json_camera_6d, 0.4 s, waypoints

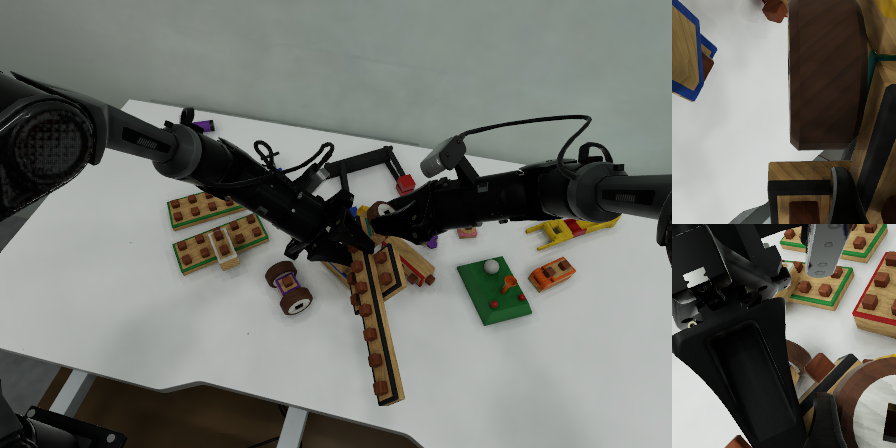R 75 -12 592, -83 11 55, 46 -44 77, 51. L 31 38 587, 81 50 30, 56 -53 -63, 31. Camera 643, 0 -57 -82
{"right": {"position": [0.075, -0.012, 0.592], "rotation": [-0.328, -0.891, -0.314, 0.456, -0.440, 0.774], "gripper": 0.051}, "left": {"position": [0.031, 0.038, 0.587], "rotation": [0.157, -0.680, 0.716, 0.562, -0.535, -0.631], "gripper": 0.031}}

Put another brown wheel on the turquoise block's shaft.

{"right": {"position": [0.075, -0.010, 0.594], "rotation": [-0.332, -0.893, -0.305, 0.456, -0.435, 0.777], "gripper": 0.010}, "left": {"position": [0.032, 0.037, 0.587], "rotation": [0.160, -0.684, 0.712, 0.560, -0.531, -0.636], "gripper": 0.000}}
